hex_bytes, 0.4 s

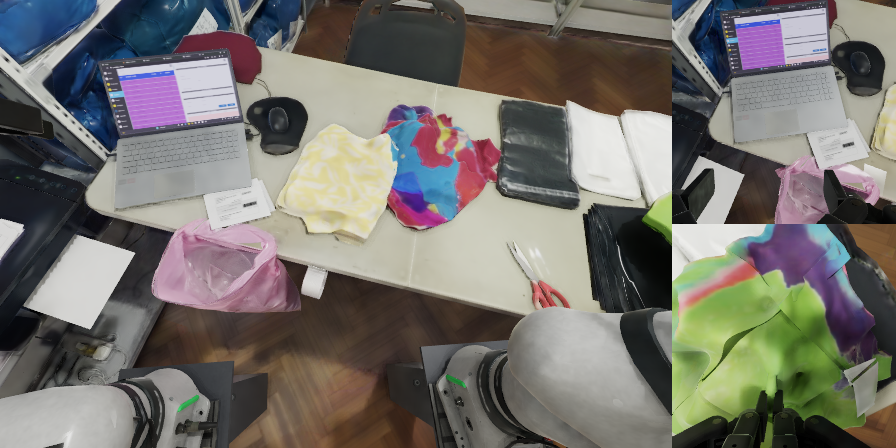R 906 480 211, 2 100 1, 73 -1 -68, 9. L -395 303 256, -5 87 49, 100 2 7, 89. Camera 717, 3 91 41, 100 -3 0

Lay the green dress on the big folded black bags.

81484D9DE80B7E07F6FF8800800800800800800000
